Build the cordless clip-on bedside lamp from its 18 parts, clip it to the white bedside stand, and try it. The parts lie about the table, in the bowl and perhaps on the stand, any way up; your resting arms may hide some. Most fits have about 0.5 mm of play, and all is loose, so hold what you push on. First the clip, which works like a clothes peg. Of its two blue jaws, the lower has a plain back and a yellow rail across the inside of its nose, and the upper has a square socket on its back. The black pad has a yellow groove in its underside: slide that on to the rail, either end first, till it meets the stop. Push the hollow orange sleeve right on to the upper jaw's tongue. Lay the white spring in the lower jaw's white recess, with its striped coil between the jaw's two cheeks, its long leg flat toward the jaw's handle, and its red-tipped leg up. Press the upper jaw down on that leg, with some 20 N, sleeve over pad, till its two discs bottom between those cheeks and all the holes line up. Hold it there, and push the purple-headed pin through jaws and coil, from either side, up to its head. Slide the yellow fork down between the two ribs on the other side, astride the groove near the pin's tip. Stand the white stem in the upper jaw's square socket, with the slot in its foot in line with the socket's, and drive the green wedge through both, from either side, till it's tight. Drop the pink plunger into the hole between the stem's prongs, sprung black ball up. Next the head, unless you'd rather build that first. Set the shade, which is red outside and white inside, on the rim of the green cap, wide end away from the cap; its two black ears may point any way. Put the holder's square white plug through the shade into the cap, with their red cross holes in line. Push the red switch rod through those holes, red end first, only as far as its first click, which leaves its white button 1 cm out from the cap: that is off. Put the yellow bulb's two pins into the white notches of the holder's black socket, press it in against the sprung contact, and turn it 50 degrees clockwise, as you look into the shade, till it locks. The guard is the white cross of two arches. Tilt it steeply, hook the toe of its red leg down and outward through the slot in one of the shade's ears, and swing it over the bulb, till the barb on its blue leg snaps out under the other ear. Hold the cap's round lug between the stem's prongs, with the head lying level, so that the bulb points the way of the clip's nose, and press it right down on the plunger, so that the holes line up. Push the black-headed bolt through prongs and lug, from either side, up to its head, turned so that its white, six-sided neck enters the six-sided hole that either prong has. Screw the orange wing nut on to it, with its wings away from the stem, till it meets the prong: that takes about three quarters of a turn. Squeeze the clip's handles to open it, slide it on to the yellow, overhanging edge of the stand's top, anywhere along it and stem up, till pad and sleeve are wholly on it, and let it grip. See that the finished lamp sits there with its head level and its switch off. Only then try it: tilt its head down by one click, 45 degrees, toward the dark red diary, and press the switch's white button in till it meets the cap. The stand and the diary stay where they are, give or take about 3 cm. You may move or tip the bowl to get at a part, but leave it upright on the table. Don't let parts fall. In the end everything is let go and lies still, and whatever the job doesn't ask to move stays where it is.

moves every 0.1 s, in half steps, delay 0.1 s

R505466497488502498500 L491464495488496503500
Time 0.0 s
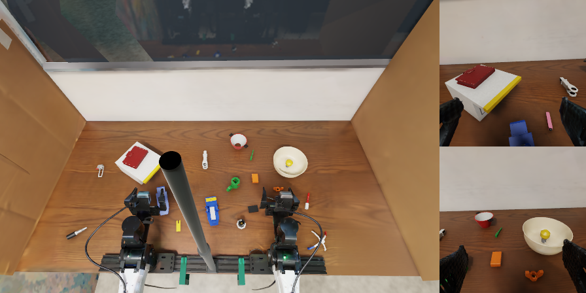C556 R553706336503508600600496497098 L425708338499510600600506500097

R513430493476504498500 L482428491476494504500
R518374491468506498500 L470378489467492507500
R519332492468506498500 L466352491463492508500
R517336498463504498500 L470356499457496506500
R519346505462502500500 L472362506453498504500
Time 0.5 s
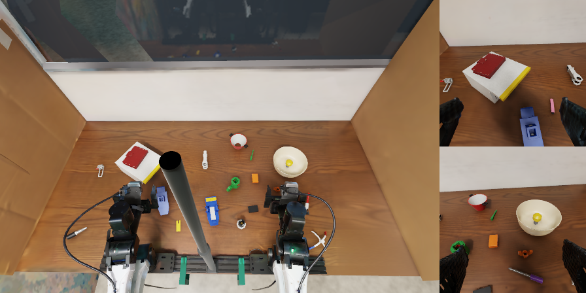C556 R556693333508545589600496492098 L418692335491542590600508506097

R520356511462502500500 L472374513454500499500
R520364513462500503500 L471380517457500496500
R523378516462500506500 L467394519458500492500
R525388520464500507500 L464404522459502490500
R519414518469498506500 L470428522465504490500
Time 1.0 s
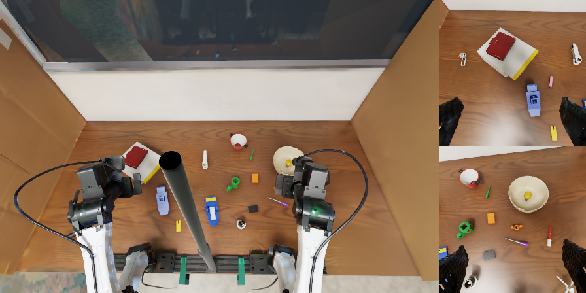C556 R561673333508579561599499489098 L411671334491577563599504510097

R514432514475498506500 L478448518472504487500
R508456509489498501500 L489470514485506493500
R505460509506496499500 L497474510501506498500
R502468504510496498500 L502480504507506501500
R500472503510496498500 L502486501506504499500
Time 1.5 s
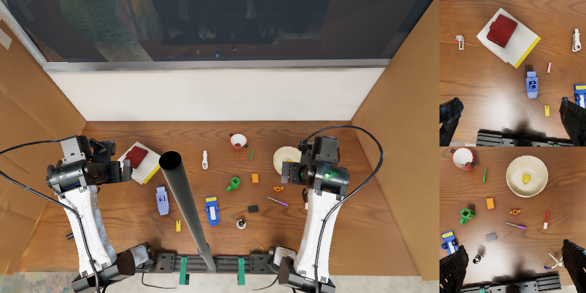C556 R563669334505588548599501488098 L408667337496587550600500509097

R499474504510496498500 L502486501504504501500
R499474504510498498500 L502486501504504501500
R499480504507498498500 L502490501
R499488502 L502494501
R499494502
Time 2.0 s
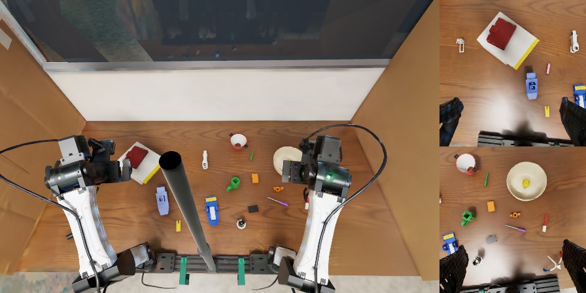C556 R563666335505586551599500490098 L408666337496586552600500507097

hold
hold
hold
hold
R478540508489498501460
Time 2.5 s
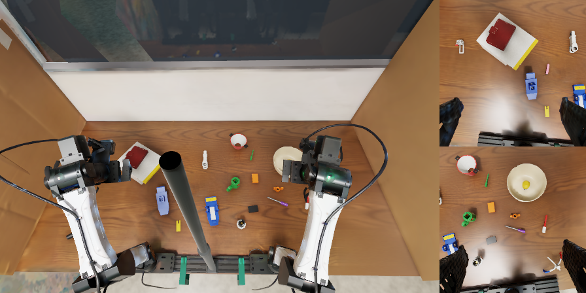C556 R563666335505586552599500490098 L408665337497585552600500507097

R455580518478498502460
R435618527468500502481
R431636532463508501500
R430638533463512498500
R430638533463514498500
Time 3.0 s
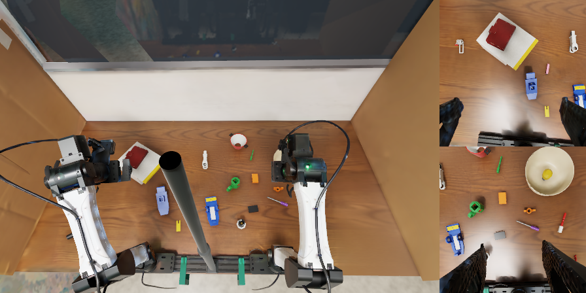C556 R548683342499593538600502499058 L408666337497585552600500507097

R428636532464514497500
R428636532466514498500
R425622540470512499500
R420608549476512501500
R417610549474510500500
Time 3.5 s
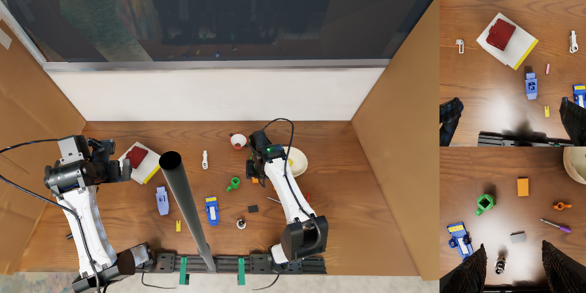C556 R530708352498598518600502498058 L408666337497585552600500507097

R413610548473508502500
R421600544478506502500
R427590536479506504500
R454578525487508500500
R476572517493508497500
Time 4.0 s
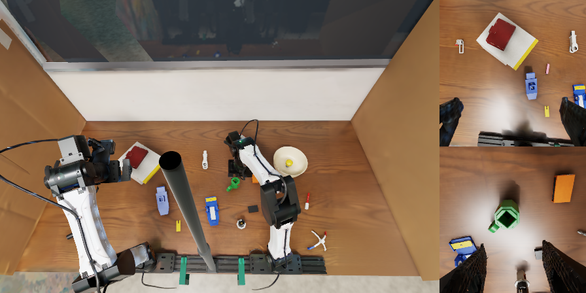C556 R515730361498600501600502497058 L408666337497585552600500507097

R493546505497508495500
R498528496498506496500
R501516493
R500516490
R503516487495502496500
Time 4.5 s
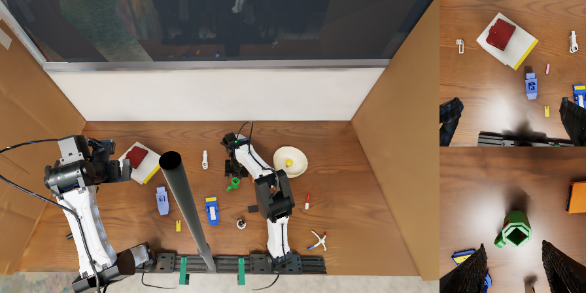C556 R514733363498600501600502495058 L408666337497585552600500507097

R503516487495502496500
R503516487495502496500
R503514490
R503510493
R504506495
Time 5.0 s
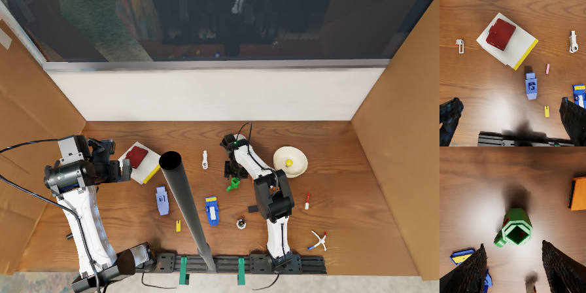C556 R514735362499600500600501494058 L408666337497585552600500507097

R504506498
R503504500
hold
hold
hold
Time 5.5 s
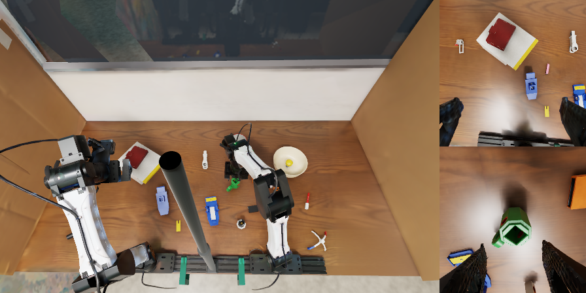C556 R514735361500600499600500493058 L408666337497585552600500507097

hold
R506520502
R512538504500502503500
R514536501
R511536496
R508530499
R507530501
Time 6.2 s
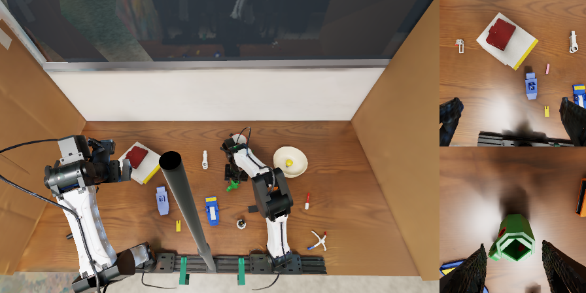C556 R514743361499600500600501493058 L408666337497585552600500507097

R507528498
R507518501497500503500
R504514498499498502500
R500512500
R498514499498498499500
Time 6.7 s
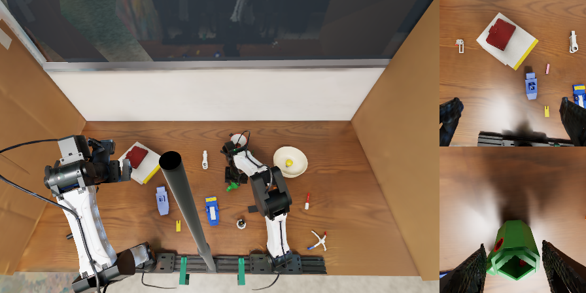C556 R515747361499600500600501493058 L408666337497585552600500507097

R497516497
R497514500
R498508499
hold
hold
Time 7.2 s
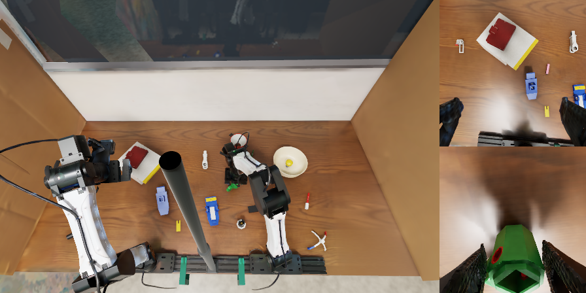C556 R515750361500600499600500494058 L408666337497585552600500507097

hold
hold
R500498500501498498460
R499498502501498498460
R499498502500498500461
R499498502500500500460
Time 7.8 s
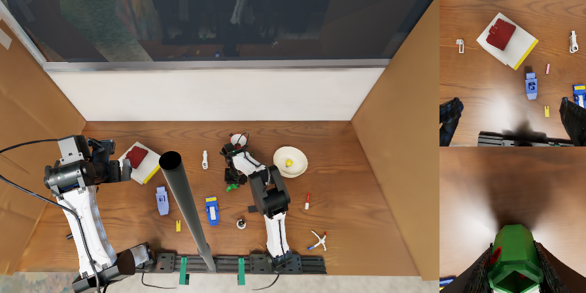C556 R514750361501600499600499494040 L408666337497585552600500507097

R500498500500500500460
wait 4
R493448515507500503490
R487398528513498506490
R491400511512496507490
R492412494511496509490
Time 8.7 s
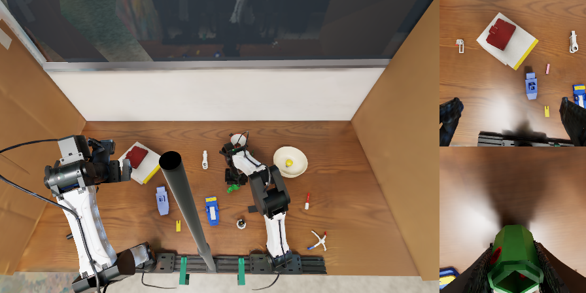C556 R515744360501600497600498494041 L408666337497585552600500507097

R502444450508490509490
R504470421507486508490
R504486408504484508490
R502490417504484508490
R500512446503488505490
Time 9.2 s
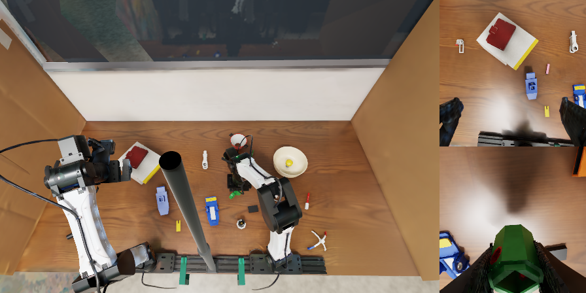C556 R517740345501600498600499501041 L408666337497585552600500507097

R498534468503492500490
R496528486
R498512490
hold
hold
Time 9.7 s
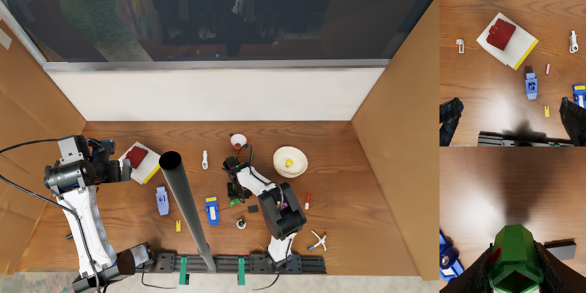C556 R517744341501600499600499504041 L408666337497585552600500507097

hold
R500510500
R500516500
R501518498498500499490
R503520497
R503520497
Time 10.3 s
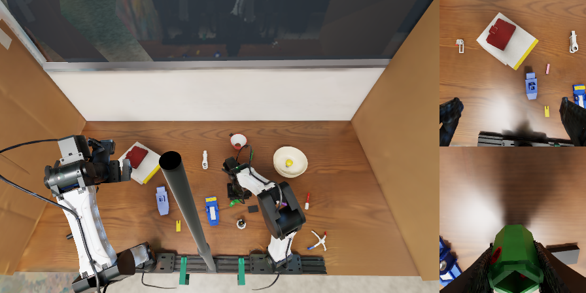C556 R517746341501600499600499504041 L408666337497585552600500507097

R503520497498502499490
R503520497
R503514497
R501508498
hold
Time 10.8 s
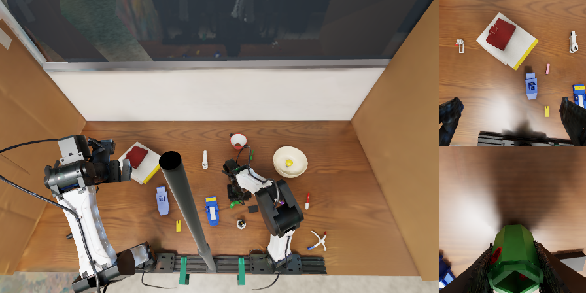C556 R517749341501600499600499504041 L408666337497585552600500507097

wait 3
R500500500498502499522
R500500500500502500522
R500498500501500498519
hold
hold
